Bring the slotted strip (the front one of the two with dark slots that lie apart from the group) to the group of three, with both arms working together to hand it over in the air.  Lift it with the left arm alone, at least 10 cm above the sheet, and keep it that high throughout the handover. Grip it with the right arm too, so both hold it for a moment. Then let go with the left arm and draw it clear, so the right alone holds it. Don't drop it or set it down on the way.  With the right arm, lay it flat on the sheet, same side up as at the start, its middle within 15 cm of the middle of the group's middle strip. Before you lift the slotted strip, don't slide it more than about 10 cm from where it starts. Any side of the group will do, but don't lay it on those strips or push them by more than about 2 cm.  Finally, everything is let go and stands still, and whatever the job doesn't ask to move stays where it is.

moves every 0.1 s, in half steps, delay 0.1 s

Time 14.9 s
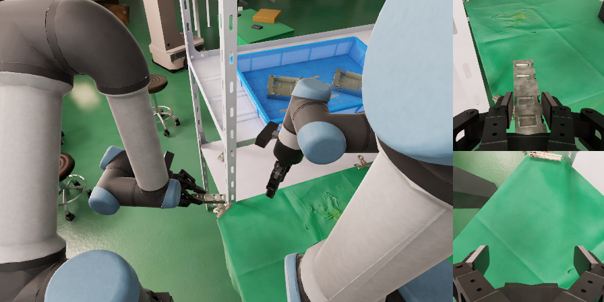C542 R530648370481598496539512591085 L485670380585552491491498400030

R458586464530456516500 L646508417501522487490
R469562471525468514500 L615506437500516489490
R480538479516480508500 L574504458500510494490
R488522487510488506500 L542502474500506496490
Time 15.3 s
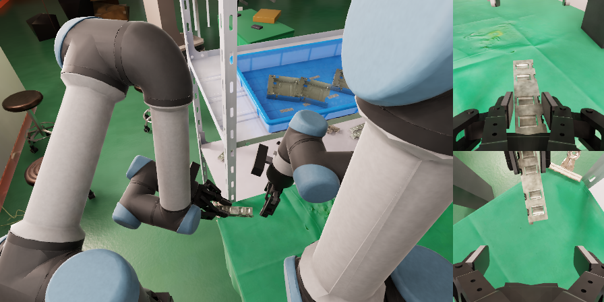C542 R525658366474597504522502598085 L502671371586548484482500402030

R494512493505494504500 L523500485
R497506497 L511498494
L505498498
L503496499
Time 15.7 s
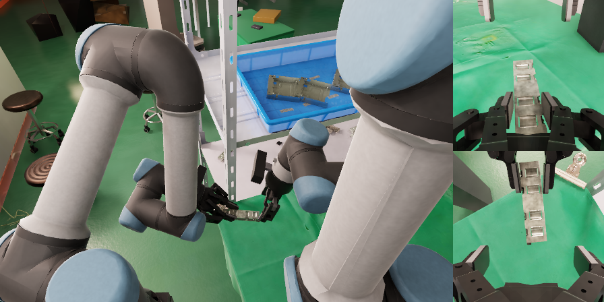C542 R524659365473596505519500598085 L504671369586548483481500402030

hold
hold
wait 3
R495510502500498500492
R490522505500496500492
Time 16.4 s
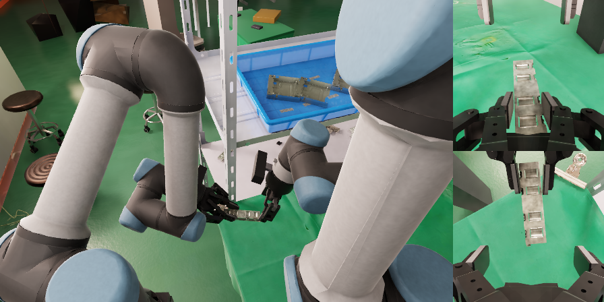C542 R524660365473596505519500598085 L505671369587547483481500402030

R479548509500490500479
R466570515502484501479
R464570514502482501470
R464566514502484501474
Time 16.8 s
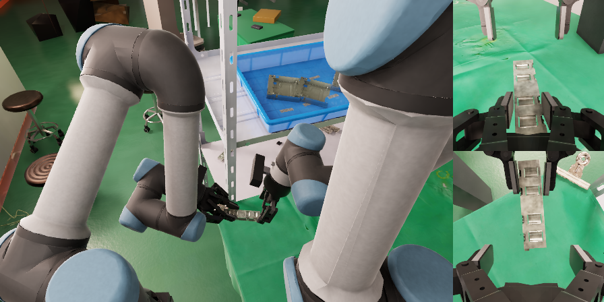C542 R522666366472596504516501599070 L505671369587547483481500402030

R473546509502488501460
R481528505500492500460
R488514504500494500460
R490506503500496500460
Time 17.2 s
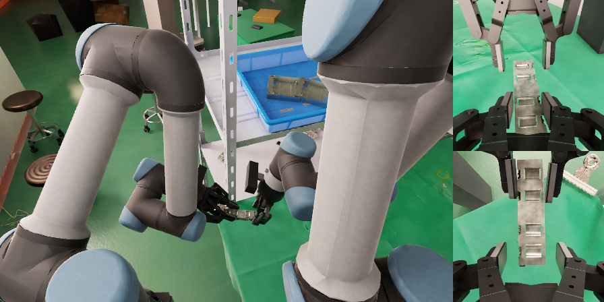C542 R520671367472596503512501599042 L505671369587547483481500402030

R493502502500496500460
R493500502502496501471
R494500500502498501472
R494500500502498501472
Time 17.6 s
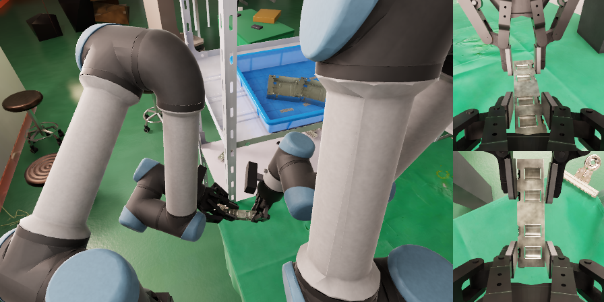C542 R519671368472596503511500599028 L505671369586547483481500402030

R496500499
R496498499
R496498499
R496498499
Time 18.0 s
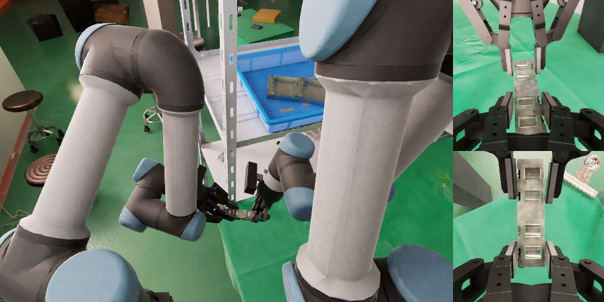C542 R519671368472596503511500599028 L504671369586547483481500402030

R496498499
R496498499
R496498499
R496498499
R496498499
R496498499
R496498499
R496498499
R496498499
R496498499
R496498499
R496498499
R496498499
R496498499 L501500498501500498540
R496498499 L498500499501500498540
R496498499 L496500499501500498540
R496498499 L496500499500502500540
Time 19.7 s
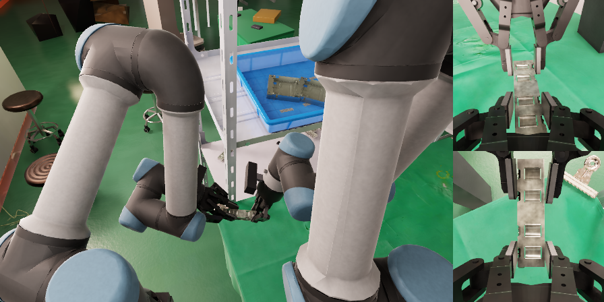C542 R519671368472596503511500599028 L504671369587547483481500402032

R510500497 L489494500500502500540
R524500499 L484490502498500499537
R560502511495500502490 L466474504498500499523
R595504526490500505490 L451460509498500499515
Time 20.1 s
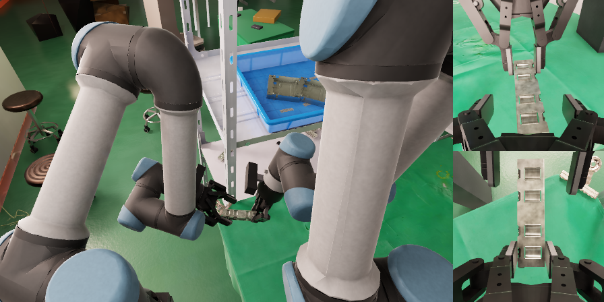C542 R520671367472596503510500600028 L503670369587547483481500402071

R630508557484504513490 L433444512500500500513
R653514586482508519490 L417430515500500500506
R668518613486518529490 L417430515
R677522629492528538490 L420432512
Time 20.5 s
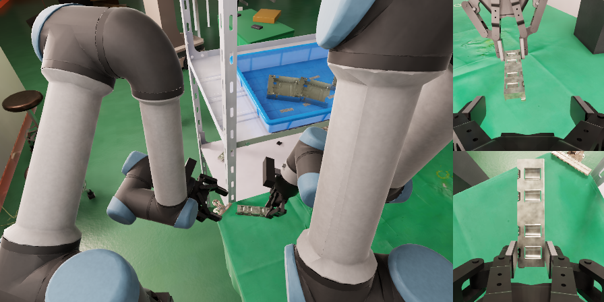C542 R535673375466594497511507599028 L495663371587547483480500402085

R679526645500538545490 L434446509
R681530657508546550490 L450458506
R678532666515552551490 L467472502
R677534674520556553490 L480484501
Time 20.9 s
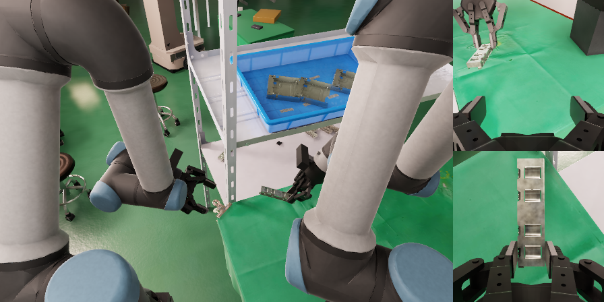C542 R555676392449586504524510596028 L487657372587547483480500402085

R673534679525556551490 L490492503
R671534685528556550490 L495496502
R666530690529554546490
R663528693531552542490
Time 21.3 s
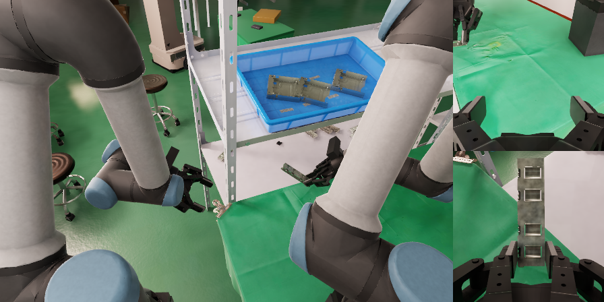C542 R574680414436572525543508590028 L486656372587547483480500402085

R658524695529548535490
R655522696527544530490
R652518699521540523490
R649514700517536517490
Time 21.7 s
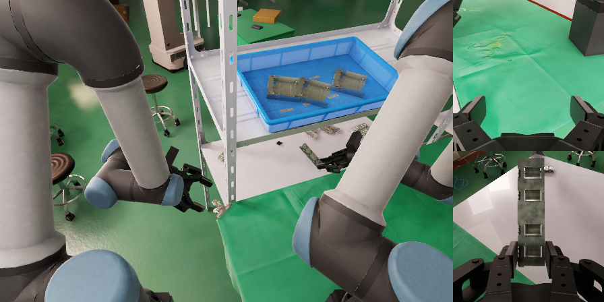C542 R592682438433558546559505581028 L486656372587547483481500402085

R649510700510532513490
R650510698508528507490
R654516695501526503490
R652522693497526501490
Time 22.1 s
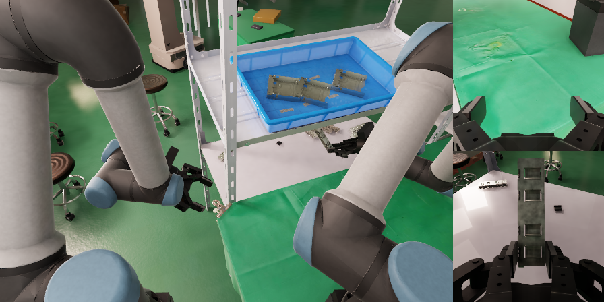C542 R610683462437553557569504573028 L486656372587547483481500402085

R655542681491526496490
R655560670488526493490
R661588649480528486490
R664612631472528478490
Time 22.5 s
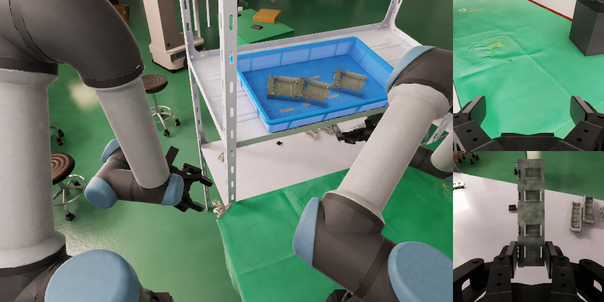C542 R629688484444556561576505565028 L486656372587547483481500402085

R666636602459528467490
R669654579446526457490
R656648550432522448490
R645636529422520442490
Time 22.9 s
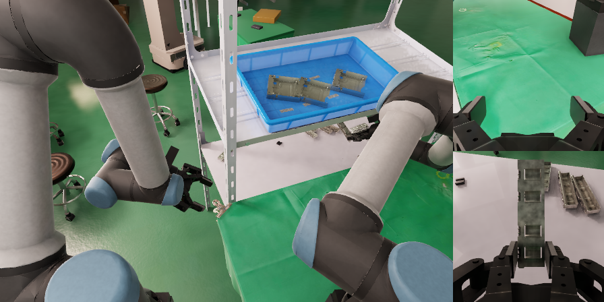C542 R649705496460573555583504555028 L486656373587547483481500402085

R616608511425514445490
R590584501429512451490
R560562495445508464490
R539548494461504474490
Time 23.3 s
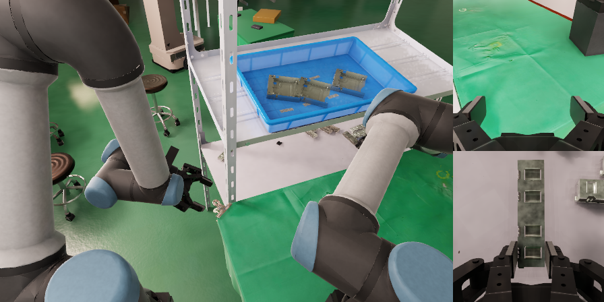C542 R662717498481593531587501549028 L486656373587547483481500402085

R522538494476502484490
R512532496485502490490
R506524496491502494490
R503518497
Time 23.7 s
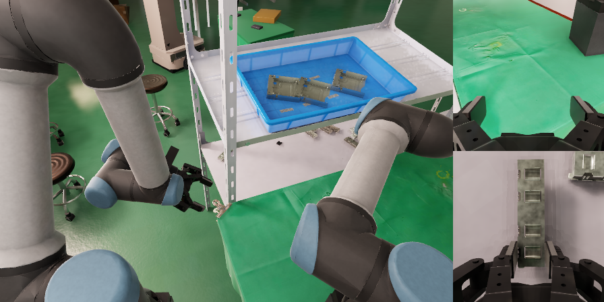C542 R665721497488597522587500548028 L486656373587547483481500402085

R501512498
R501508498
R501506498
R499506497
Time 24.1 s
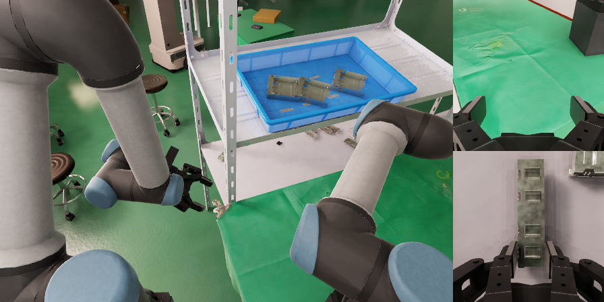C542 R665722497488597521588500548028 L486656372587547483481500402085

R499504497
hold
hold
hold
R500500500500500500516
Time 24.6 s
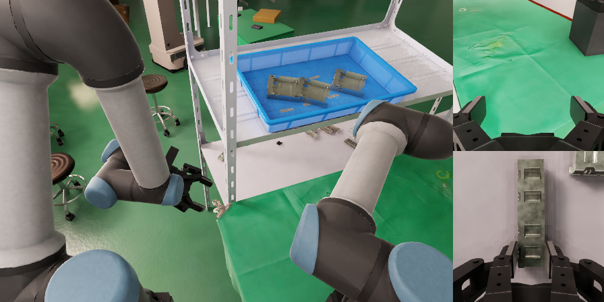C542 R665722497489597521588500548028 L486656372587547483481500402085

R500498500500500500516
R500498500500500500516
R500496500500500500516
R499484502504498501516
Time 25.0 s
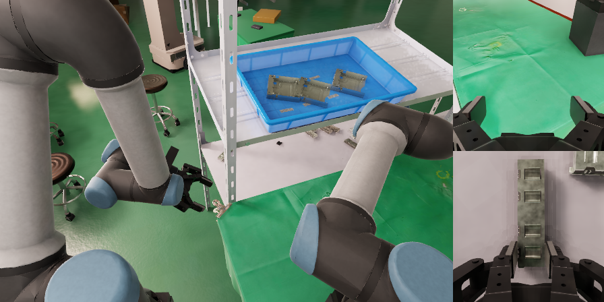C542 R665723497489597520588500548042 L486656372587547483481500402085

R499474504509498506500
R497472514526496515500
R500472522543494523500
R504460527565494536515
